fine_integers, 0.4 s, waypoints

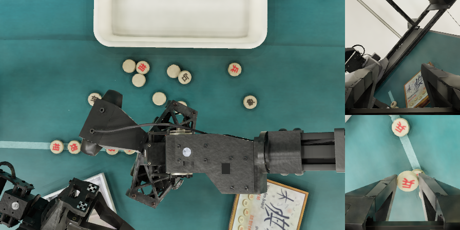R -26 35 80, -1 19 -98, 92 -39 -9, 21. L -154 68 189, -37 -93 1, -65 25 -72, 45. Camera -10 2 863, 5 1 -100, 2 -100 -1
-2640,3451,7991,-24814,-16312,-1401,2135,-15402,6761,18910,3535,-17554,15203,4472

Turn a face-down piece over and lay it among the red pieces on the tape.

-2083,4911,3965,-25970,-17653,-47,1058,-15397,6712,18966,3550,-17533,15213,4528
